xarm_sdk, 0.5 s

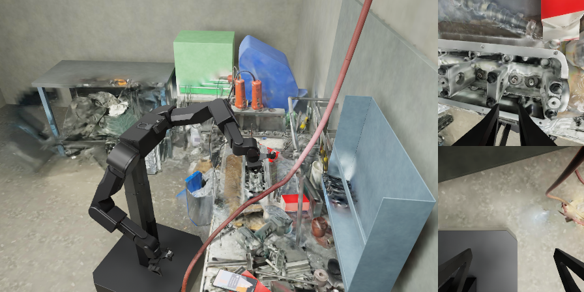R 314 -269 -327, 44 0 -90, 0 -100 0, 99. L 687 58 205, 11 26 -96, 39 -90 -19, 23. Base. Camera 985 -1185 1214, -30 77 -56, 93 37 0
right.set_servo_cartesian([313.8, -269.2, -326.9, -180.0, -26.1, 0.1])
right.set_gripper_position(844)
left.set_servo_cartesian([686.7, 57.8, 204.7, -168.6, -11.6, 20.9])
left.set_gripper_position(195)
base.move(0.0, 0.0, 0.0)

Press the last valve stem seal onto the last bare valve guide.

right.set_servo_cartesian([313.9, -269.2, -326.9, -180.0, -26.2, 0.1])
left.set_servo_cartesian([674.9, 115.2, 227.6, -169.1, -12.6, 20.4])
left.set_gripper_position(201)
